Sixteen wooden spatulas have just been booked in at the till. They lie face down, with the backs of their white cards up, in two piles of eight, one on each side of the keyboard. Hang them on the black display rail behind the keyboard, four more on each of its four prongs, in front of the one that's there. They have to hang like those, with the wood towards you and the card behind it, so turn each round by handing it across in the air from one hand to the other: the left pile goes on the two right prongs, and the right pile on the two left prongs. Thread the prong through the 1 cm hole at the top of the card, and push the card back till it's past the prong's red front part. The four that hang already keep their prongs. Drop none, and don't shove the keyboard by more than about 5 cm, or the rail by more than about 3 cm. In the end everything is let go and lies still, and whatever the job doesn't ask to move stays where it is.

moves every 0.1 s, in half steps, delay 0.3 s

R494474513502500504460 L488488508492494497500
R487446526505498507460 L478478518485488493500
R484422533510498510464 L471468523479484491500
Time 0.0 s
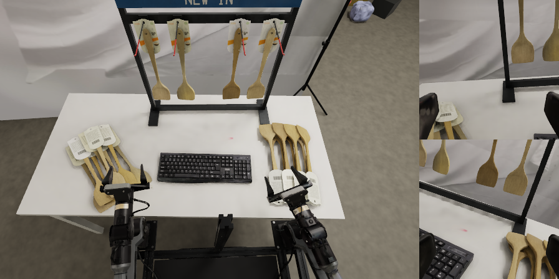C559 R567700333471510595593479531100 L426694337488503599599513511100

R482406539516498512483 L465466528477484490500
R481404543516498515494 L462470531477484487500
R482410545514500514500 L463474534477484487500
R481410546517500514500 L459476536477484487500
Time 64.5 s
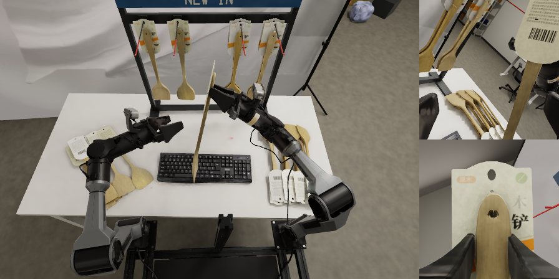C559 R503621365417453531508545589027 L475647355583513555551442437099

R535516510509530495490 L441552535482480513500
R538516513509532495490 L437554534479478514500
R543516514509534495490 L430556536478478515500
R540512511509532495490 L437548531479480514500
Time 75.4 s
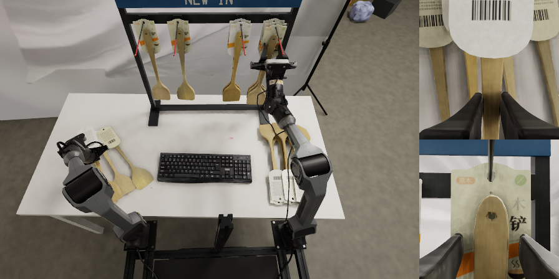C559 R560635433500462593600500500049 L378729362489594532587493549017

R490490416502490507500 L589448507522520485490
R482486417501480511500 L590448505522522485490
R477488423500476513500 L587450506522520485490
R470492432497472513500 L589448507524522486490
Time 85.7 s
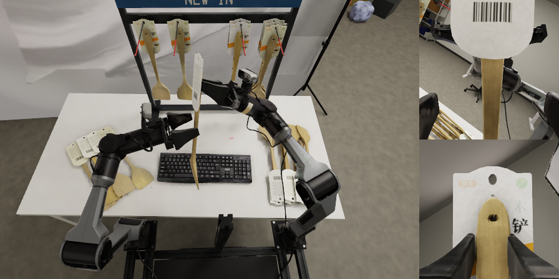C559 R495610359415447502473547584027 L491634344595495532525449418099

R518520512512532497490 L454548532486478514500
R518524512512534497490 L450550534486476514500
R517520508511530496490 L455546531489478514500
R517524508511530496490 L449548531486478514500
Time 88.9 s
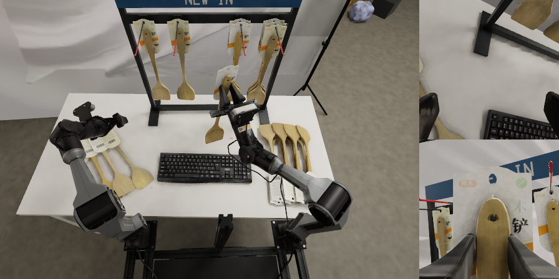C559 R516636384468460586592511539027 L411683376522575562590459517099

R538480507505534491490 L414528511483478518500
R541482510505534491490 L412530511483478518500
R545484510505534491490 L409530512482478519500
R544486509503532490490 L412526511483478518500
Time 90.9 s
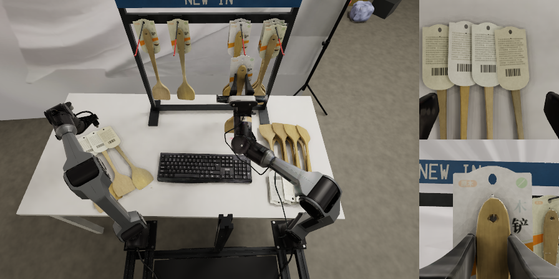C559 R528634392500463593600499499027 L369706383484594530581495558099

R510484497506504499490 L487492497
R507484495506504499490 L488492496
R507484495506504499490 L488492496
R507486495506502499490 L491492498
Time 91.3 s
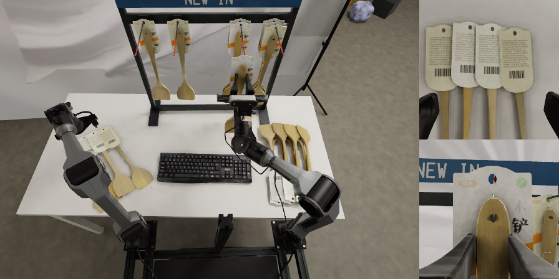C559 R529635393501463593600499498027 L368706383483594529580496560099

R504490498 L494494498
R502494497 L496496499
R501496498
hold
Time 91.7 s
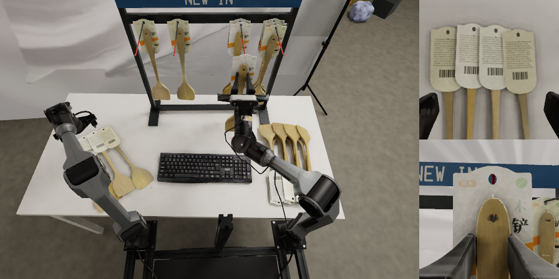C559 R530634393502461592600499497027 L367706383481594528580498560099

hold
hold
R502500501 L523522500497498500460
R503500505500502500490 L544542502494496501460
R504500508 L559554503493496502460
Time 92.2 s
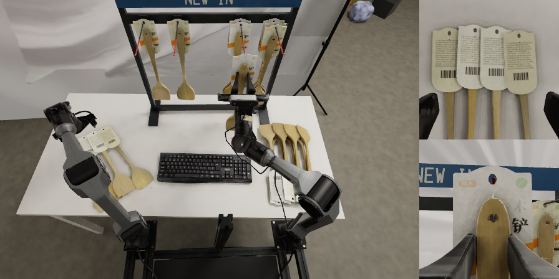C559 R530633393502461592600499497027 L367705383480594528580499560099

R501502508 L563556507495496503479
R500504510 L562554509496494505492
R497506510 L558552508496494505500
R497506510500502500490 L555558505498496503500
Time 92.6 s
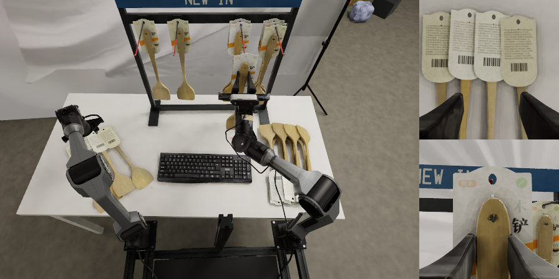C559 R531632393503460592600499496027 L373713382480595523579502561049

R494506511 L550562504498496503500
R494508511 L547564505498496503500
R497508510 L540570504
R497508510 L534582502498498503500
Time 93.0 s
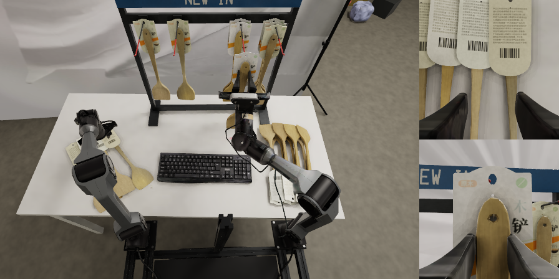C559 R531632394504460591600499495027 L383723383478596518577506564044

R497506510 L529584502
R497506508 L520558503
R497508510497502500490 L513548503
R497510513 L507544501500500500500
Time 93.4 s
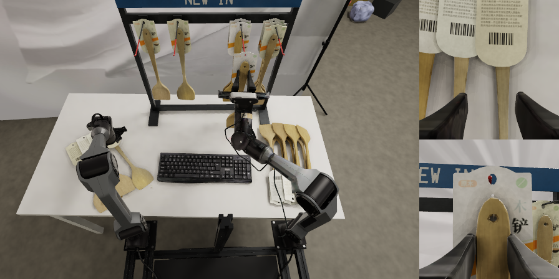C559 R531633395504460591600499495027 L389734382476596515575508565044

R497510513 L508546499
R498512512 L508544499
R498512512 L508538499
R500510510 L507528501
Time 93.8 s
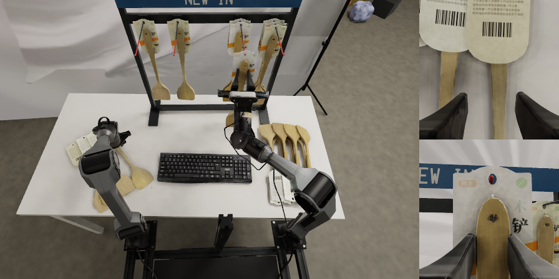C559 R530633396505459591600499495027 L390742383475596515575509566044

R497510513497502500490 L506522499
R498508516 L506522499
R496508518 L507524498
R497508520497502500490 L507524498
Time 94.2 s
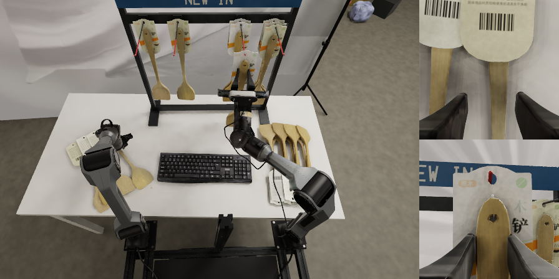C559 R531633397505460591600499494027 L391747382475596514574509566044

R497508520 L505524497
R496510515 L505518497
R497510510 L507512498
R497510508 L507508498
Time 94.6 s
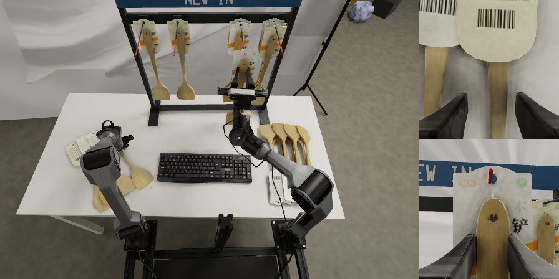C559 R531633399506459591600500493027 L391749382475596514574509566044

R495510506 L507506498
R495510506 L507506498
R495508506 L507506498
R496506505 L504506498
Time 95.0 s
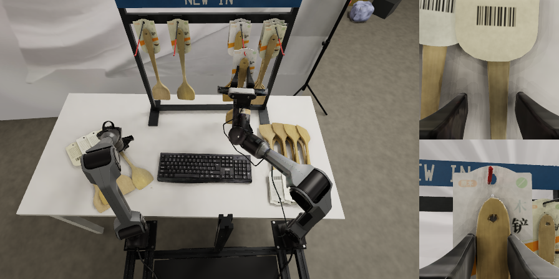C559 R531633400507459591600500492027 L391750382475596514574509566044

R499504502
hold
hold
hold
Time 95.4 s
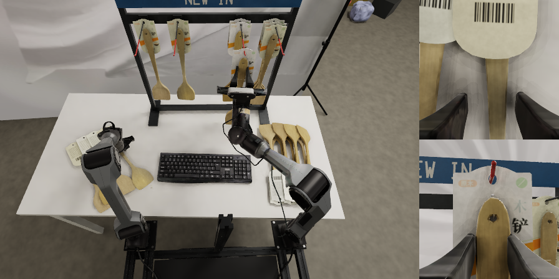C559 R530634401506460591600499493027 L391751382475596515575509566044

R499500530 L502500501500500500460
R500500561500496500490 L505500504500500500460
R501500570 L505500504500500500471
R497500574500492500490 L503500502500500500483
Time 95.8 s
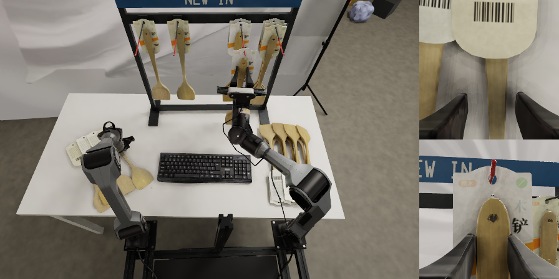C559 R530634401507460592600500493027 L391751382475596515575509566037

R495496577500490500490 L503500502500500500483
R496496573500490500490 L503500502500500500483
R496498576501492498490 L502498501
R495498577501492498490 L502496501
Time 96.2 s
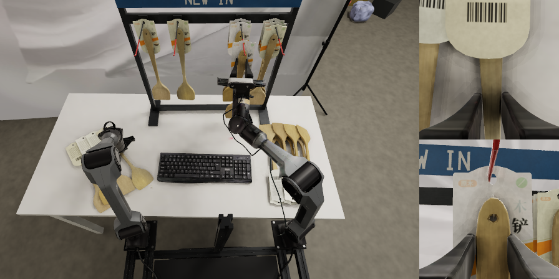C559 R531635413505461592600499494027 L392751382475596515575509565018

R495498567501494498490 L502494501
R496500550 L518470497504506495490
R496500537 L532444492507510491490
R497500523 L530444491507510491490
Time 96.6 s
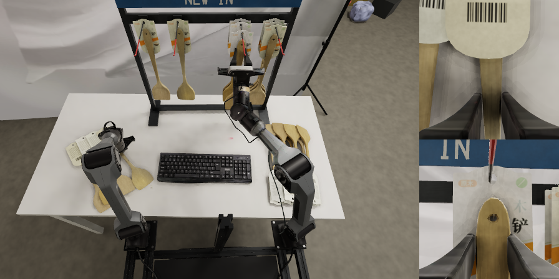C559 R530635426502461592600499498027 L392751382475596515575509565018

R498500512498498499524 L540438488510514487490
R499500504498500499524 L549436480511518486490
R499500502500500500519 L554434477512518484490
R498502499 L557430476515520484490
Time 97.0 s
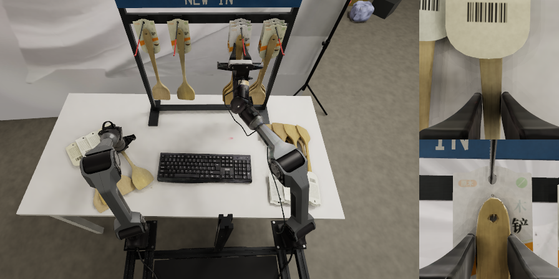C559 R530635432500461592600499499029 L396745382479596519579504562018

R498504499 L560430473518520484490
R498504496 L556436475517520485490
R498504468 L557436474520520485490
R497504436499496502500 L557436474520520485490
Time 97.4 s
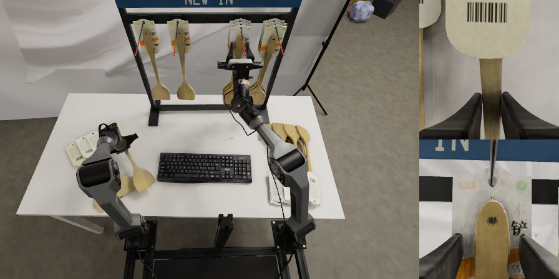C559 R530634432500461592600499499049 L404736379489595528584494554018

R499496420 L552438473520518485490
R495476417502486504500 L555436472520518485490
R495466422502476507500 L556434471522518485490
R497468436499472507500 L548440475521516486490
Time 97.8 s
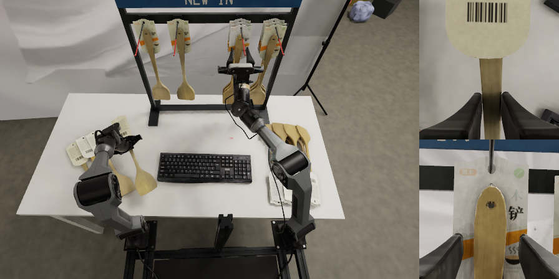C559 R530638428499464593600498500049 L413726375500593538589483542018

R492476445495468509500 L551438474522518485490
R491484450493466509500 L556436475524518483490
R492490458493470509500 L551440477522516485490
R488492457493470509500 L554438477522516485490
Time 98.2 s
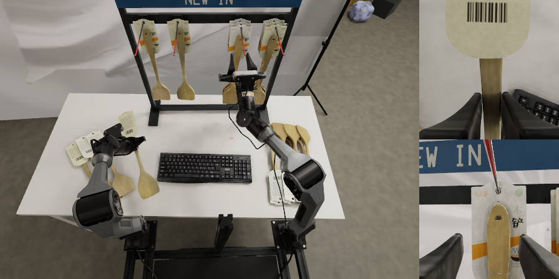C559 R529634417490464593599502512049 L422717371511588547591472530018

R485490452490468510500 L556434475525518484490
R486492456490472510500 L550440479522516485490
R482490452490470513500 L553436478522518485490
R477490449492470514500 L557432479524518483490
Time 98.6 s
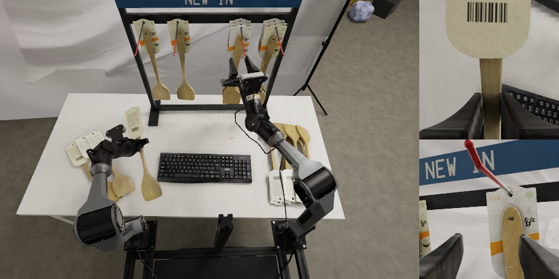C559 R527633410476468592596509528049 L431709367522581555591463518018

R477492451492472514500 L552438480522518485490
R473490448494472513500 L555434480521518483490
R465488444493470515500 L557432479522520482490
R465488447494472513500 L553436481521518483490
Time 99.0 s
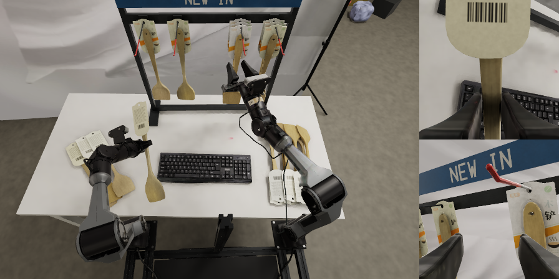C559 R524632403463471589589518542049 L439700364534572561589455504018

R461484443496470515500 L556430481522520485490
R458482441499466514500 L560426479524522483490
R460484445500470513500 L555430480522520485490
R461480443502468514500 L559422480524524483490
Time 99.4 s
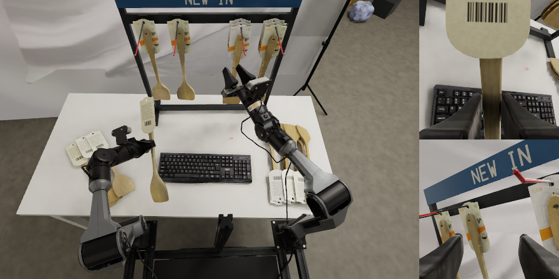C559 R520630396453471584580527554049 L447692361545563563585448491018

R459476439503466515500 L563416479525526484490
R465476444503468515500 L556422481522524485490
R468478441502466514500 L559418478524524483490
R472478442502464514500 L560414476527524483490
